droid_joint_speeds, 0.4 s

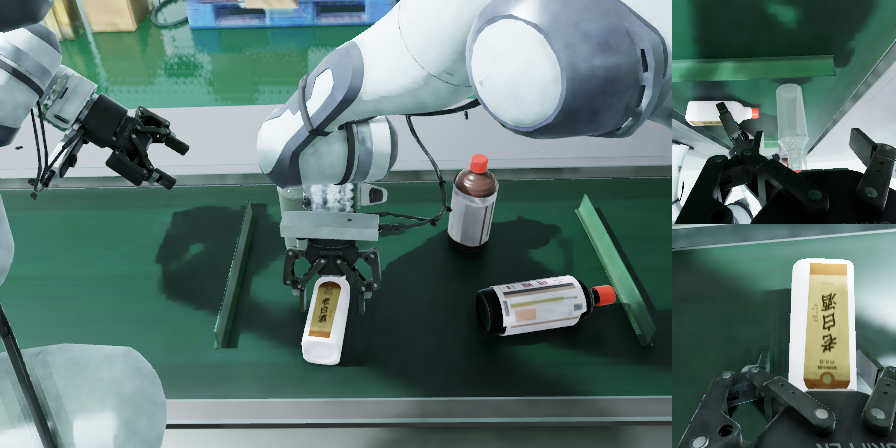R joints 42 38 -4 -104 23 118 26, 386 85 22, -47 1 -88, 8 100 -2, 88. L joints 10 24 12 -110 -51 104 138, 567 335 174, 1 -74 -67, 100 -1 2, 88. Camera -186 38 702, 75 4 -66, 3 -100 -4

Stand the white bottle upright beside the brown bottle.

[0.02, 0.00, -0.01, 0.00, 0.00, 0.00, 0.00, 0.82, 0.00, 0.00, 0.00, 0.00, 0.00, 0.00, 0.00, 0.00]
